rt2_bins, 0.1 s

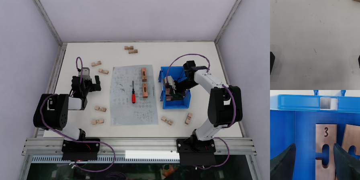R 265 -192 69, -7 65 -75, 100 6 -3, 40. L 379 286 47, 92 -6 -38, -5 -100 4, 87. Camera -173 1 948, 48 2 -88, 1 -100 -2

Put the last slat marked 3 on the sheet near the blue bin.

0 129 128 126 128 126 128 139 128 128 128 128 128 128 1
